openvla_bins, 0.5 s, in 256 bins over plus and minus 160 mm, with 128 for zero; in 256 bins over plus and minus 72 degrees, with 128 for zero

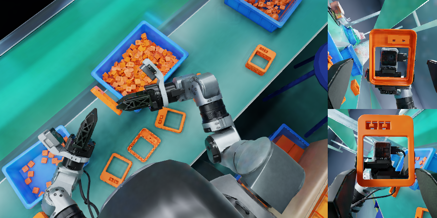R -99 -10 611, -96 24 -12, -16 -15 98, 63. L -164 14 606, 39 -92 -6, 18 14 -97, 81. Camera 776, 0 -29 -96

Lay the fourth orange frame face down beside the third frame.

128 129 128 128 128 128 164 128 128 128 128 128 128 255
